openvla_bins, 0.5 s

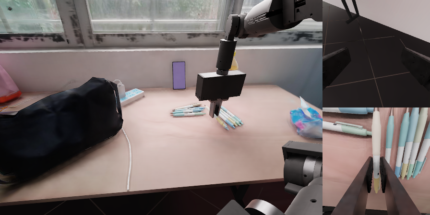R 205 22 597, 1 86 52, 97 -13 19, 11. L -612 579 477, -43 26 87, 81 -31 49, 86. Base. Head -35 32. Camera 370, 0 -85 -52

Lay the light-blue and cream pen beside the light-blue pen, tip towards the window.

130 130 130 129 133 131 20 128 128 128 128 128 128 255 128 128 128 128 128
